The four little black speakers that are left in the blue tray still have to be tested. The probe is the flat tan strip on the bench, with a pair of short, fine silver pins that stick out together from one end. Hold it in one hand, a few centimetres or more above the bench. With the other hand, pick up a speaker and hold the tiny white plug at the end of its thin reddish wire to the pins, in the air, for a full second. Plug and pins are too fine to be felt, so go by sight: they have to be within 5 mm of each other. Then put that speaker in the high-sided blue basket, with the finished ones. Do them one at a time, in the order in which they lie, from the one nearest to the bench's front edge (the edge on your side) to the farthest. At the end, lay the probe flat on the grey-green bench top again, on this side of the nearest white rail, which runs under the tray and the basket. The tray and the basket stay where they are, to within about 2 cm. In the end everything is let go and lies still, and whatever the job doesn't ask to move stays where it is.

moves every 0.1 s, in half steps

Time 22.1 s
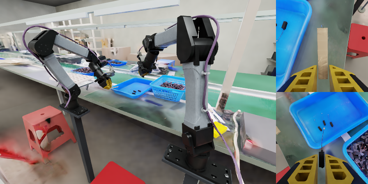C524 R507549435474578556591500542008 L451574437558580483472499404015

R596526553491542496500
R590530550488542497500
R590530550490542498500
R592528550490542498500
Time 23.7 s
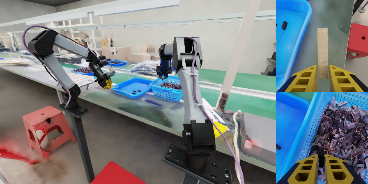C524 R545564461508583555599501484008 L451574437558580483472499404015

R544600515496508499500
R538606512496506499500
R529594507496504499500
R523576506
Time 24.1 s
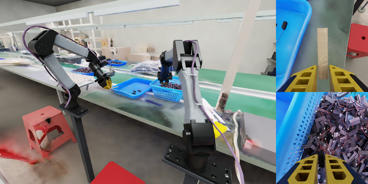C524 R547575463510584554598500482008 L451574437558580483472499404015

R521554507
R522544504
R522540502498504500516
R521540497496504499516
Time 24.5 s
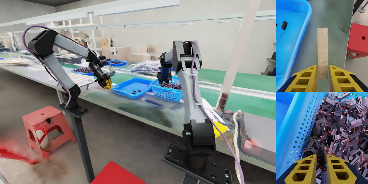C524 R547575464510582556598501482018 L451574437558580483472499404015

R522528495496504499511
R522516495499504498500
R519484497504502499500
R517454498511502499500
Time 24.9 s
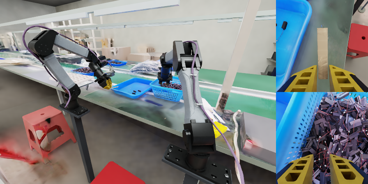C524 R548576464510582556598501481023 L451574437558580483472499404015

R507434487509494498500
R498412477507484498500
R475390459505470497500
R455382443501456496500
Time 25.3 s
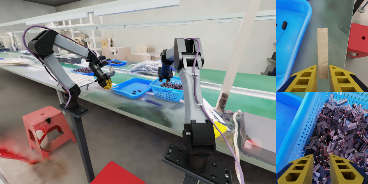C524 R547568462507581558599500487023 L451574437558580483472499404015

R436390436499448496500
R424406435495442495500
R404428447493440494500
R395440457493438494500
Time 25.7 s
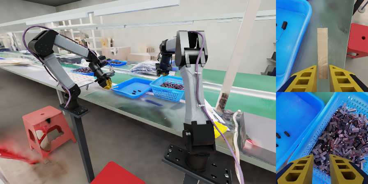C524 R538556456496582557599497510024 L451574437558580483472499404015

R421452470495452497500
R422464480495454497500
R421482488493452494500
R432498491491460496500
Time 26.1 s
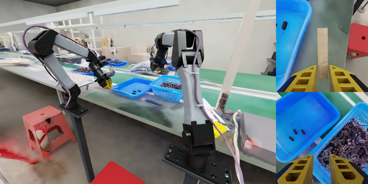C524 R527547456487581557595495530024 L451574437558580483472499404015

R422526488487454495500
R419542487485452492500
R437534490489460495500
R433544489491456496505
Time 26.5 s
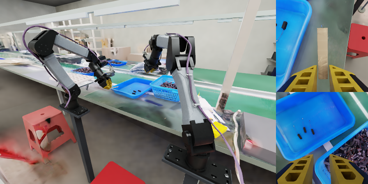C524 R517551456480583551588493547025 L451574437558580483472499404015

R431554488491452496505
R444544494493460496500
R440558493493458496500
R437566490495454495500
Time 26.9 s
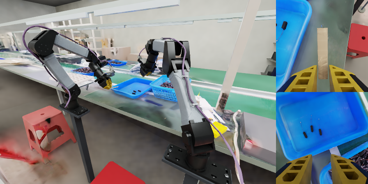C524 R510558457474585545579492561028 L451574437558580483472499404015

R445558490497458497500
R442570493497456497500
R441580497497458497500
R443586498497458497500
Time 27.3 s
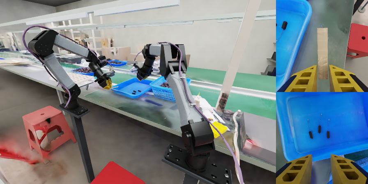C524 R503567456470587539567490574028 L451574437558580483472499404015

R453568498498466500500
R457552497500474502500
R463540499501480502500
R466544497499482504500
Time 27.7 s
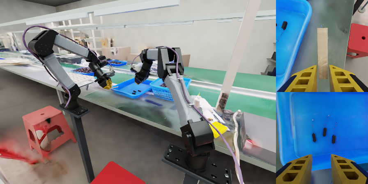C524 R499572457467587538560488579028 L451574437558580483472499404015

R467552494497484503500
R469556490495486503500
R471552491493488502500
R475540492495488503500
